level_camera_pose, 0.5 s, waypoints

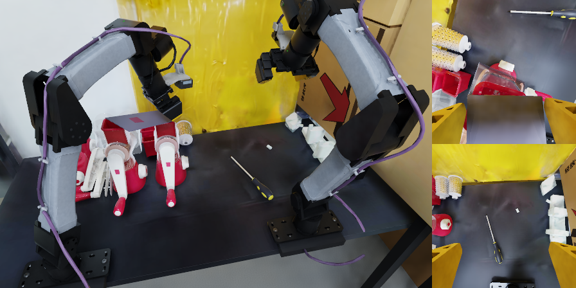R 176 318 673, -13 84 53, 98 2 21, 93. L -135 418 660, 28 95 12, 56 -6 -82, 78. Camera 665, 0 63 77, 100 -1 0
R544579418487584553598502521093 L466605415528595512556494418078

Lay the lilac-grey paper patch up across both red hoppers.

R544579418487583554598502521093 L462599411541590511524501403076
